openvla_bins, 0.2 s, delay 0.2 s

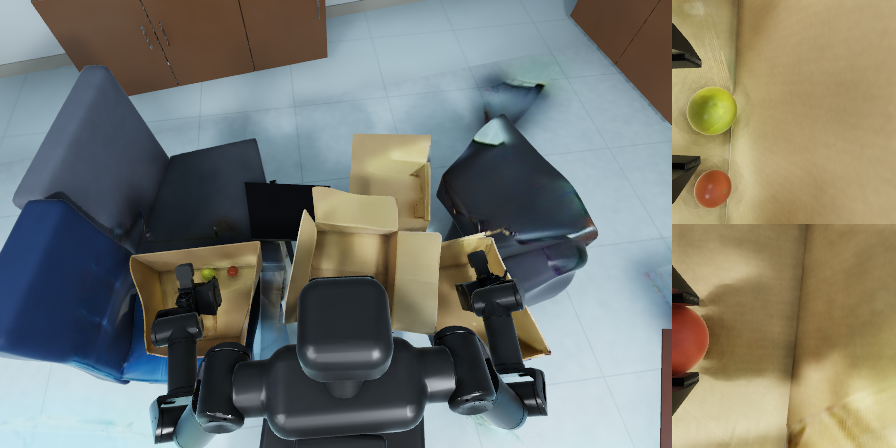R 462 227 1393, -5 12 99, 96 -26 8, 49. L -465 201 1414, -8 -31 95, 99 -11 5, 68. Camera 1401, -2 -50 -87

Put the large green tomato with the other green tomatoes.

128 128 128 128 127 127 163 127 129 128 128 128 128 167
